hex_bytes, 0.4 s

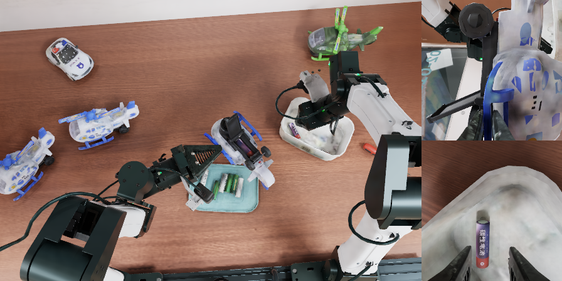R 241 846 346, -29 95 12, 90 22 39, 28. L 10 718 222, 91 -4 42, 3 100 2, 6. Camera 900, 0 95 32, 100 0 0

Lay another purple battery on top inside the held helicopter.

8018088058047F680BB41800800800800800800FFF
